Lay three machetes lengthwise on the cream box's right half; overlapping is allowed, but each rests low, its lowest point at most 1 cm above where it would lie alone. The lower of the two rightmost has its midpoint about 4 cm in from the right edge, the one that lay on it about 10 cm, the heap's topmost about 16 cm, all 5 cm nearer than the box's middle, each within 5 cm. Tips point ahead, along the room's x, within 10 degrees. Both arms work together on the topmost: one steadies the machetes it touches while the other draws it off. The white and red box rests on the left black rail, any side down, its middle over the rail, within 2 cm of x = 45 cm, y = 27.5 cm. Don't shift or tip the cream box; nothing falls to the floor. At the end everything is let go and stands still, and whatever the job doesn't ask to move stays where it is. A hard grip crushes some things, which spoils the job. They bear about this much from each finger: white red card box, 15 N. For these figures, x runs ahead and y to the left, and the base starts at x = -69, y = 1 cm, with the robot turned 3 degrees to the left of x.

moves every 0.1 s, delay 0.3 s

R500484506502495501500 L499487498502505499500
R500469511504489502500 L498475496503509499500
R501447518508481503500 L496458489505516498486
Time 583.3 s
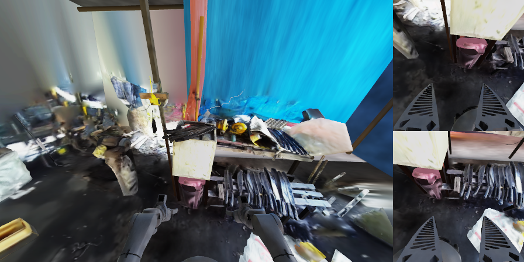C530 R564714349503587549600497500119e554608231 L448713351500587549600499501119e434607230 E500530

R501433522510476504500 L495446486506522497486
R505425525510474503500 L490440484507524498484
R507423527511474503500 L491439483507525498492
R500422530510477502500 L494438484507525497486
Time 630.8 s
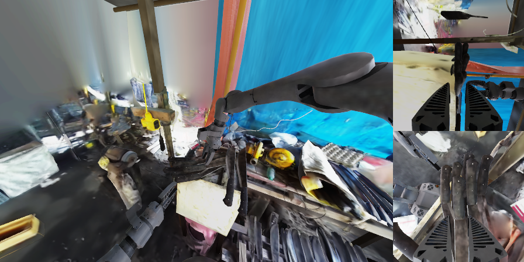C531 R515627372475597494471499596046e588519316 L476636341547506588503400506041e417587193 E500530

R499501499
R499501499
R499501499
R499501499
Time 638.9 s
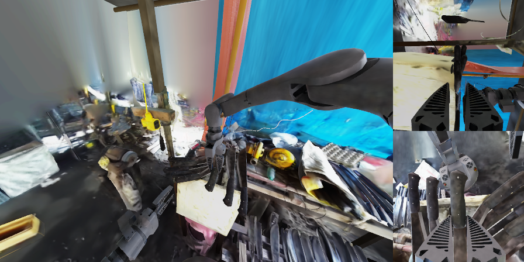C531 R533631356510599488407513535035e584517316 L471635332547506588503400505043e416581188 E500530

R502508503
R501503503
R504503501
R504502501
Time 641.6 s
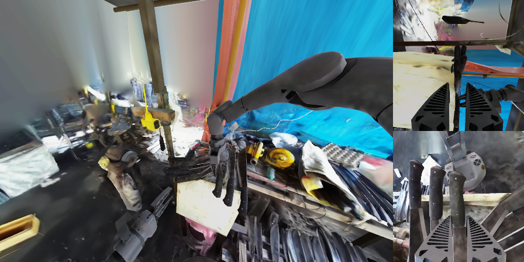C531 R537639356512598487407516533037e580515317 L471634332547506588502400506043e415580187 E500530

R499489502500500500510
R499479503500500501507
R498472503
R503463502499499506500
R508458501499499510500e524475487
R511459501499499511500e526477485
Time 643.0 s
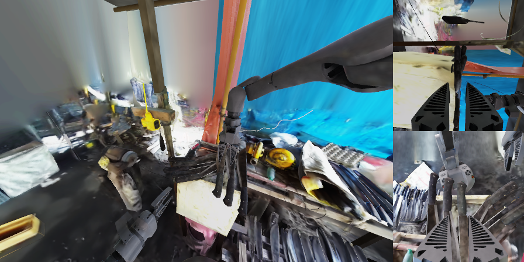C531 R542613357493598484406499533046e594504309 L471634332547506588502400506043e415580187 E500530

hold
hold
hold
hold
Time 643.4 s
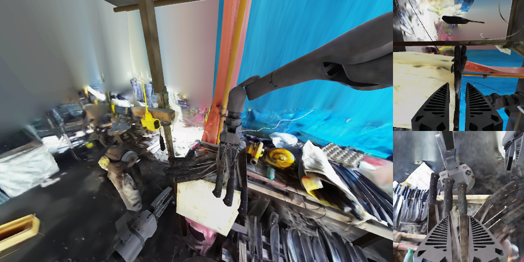C531 R542613357494599484405499532046e593503309 L471634332547506588502400506043e415580187 E500530

hold
hold
hold
hold
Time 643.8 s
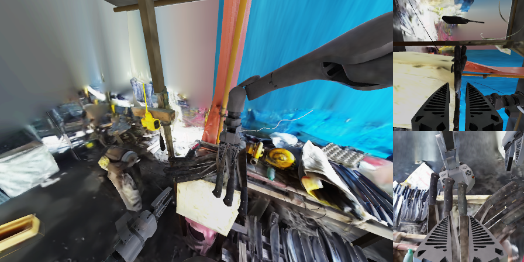C531 R542613357494598484405499532046e593503309 L471634332547506588502400506043e415580187 E500530

hold
hold
hold
hold
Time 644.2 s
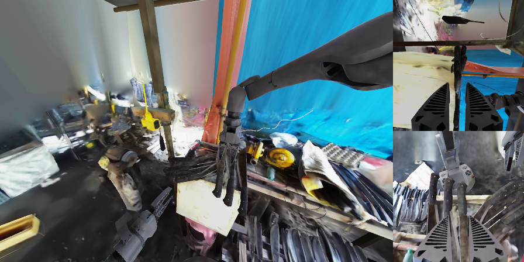C531 R542613357494599484405499532046e593503309 L471634332547506588502400506043e415580187 E500530

done
